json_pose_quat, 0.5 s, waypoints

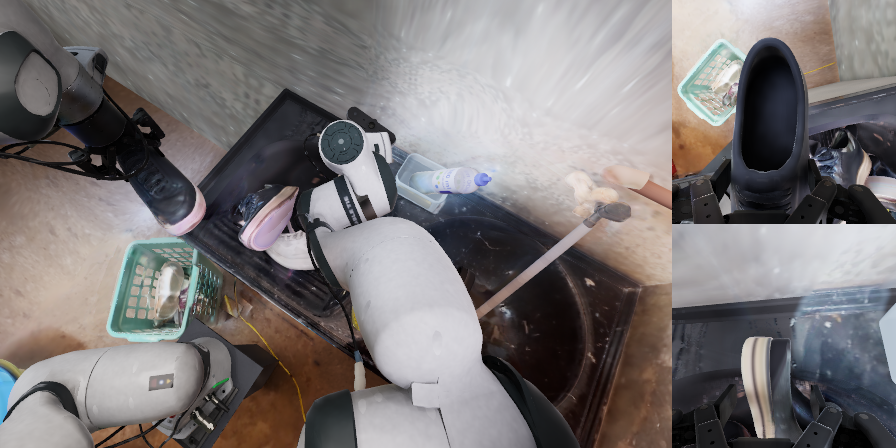R 629 200 851, 43 14 -89, -4 -98 -17, 76. L 301 501 1031, 0 -1 -100, 97 -25 0, 77. Camera 229 6 1572, 30 18 -94, 54 -84 1
{"right": {"position": [0.629, 0.200, 0.851], "rotation": [0.080, -0.971, 0.040, -0.220], "gripper": 0.076}, "left": {"position": [0.301, 0.501, 1.031], "rotation": [0.004, 0.789, 0.614, -0.001], "gripper": 0.077}}

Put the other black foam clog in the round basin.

{"right": {"position": [0.639, 0.208, 0.843], "rotation": [0.091, -0.969, 0.038, -0.225], "gripper": 0.036}, "left": {"position": [0.300, 0.501, 1.031], "gripper": 0.037}}
